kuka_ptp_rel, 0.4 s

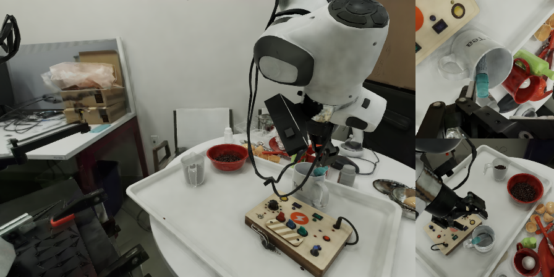R joints 6 41 -27 -109 85 141 -47, 652 -178 176, 47 28 -84, 48 71 51, 88. Camera 147 -369 425, 60 70 -39, 74 -67 -6

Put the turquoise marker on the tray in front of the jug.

PTP_REL {A1 1.35, A2 2.40, A3 -2.10, A4 1.09, A5 1.99, A6 0.07, A7 -1.05}
